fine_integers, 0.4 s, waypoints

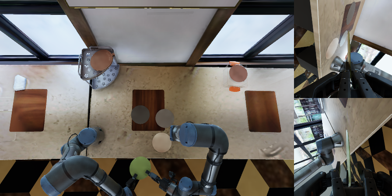R -262 -28 172, 46 80 -40, -43 -19 -88, 39. L -282 59 158, 82 -50 -28, 42 19 88, 3. Camera -3 -3 1485, 21 -2 -98, -1 -100 2
-26154,-2777,17244,-18262,7713,-1558,3906,-28168,5949,15841,14258,12209,4297,301

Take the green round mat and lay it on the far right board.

-25519,-1560,16649,-18239,7683,-1592,0,-28171,5952,15830,14252,12192,4300,0
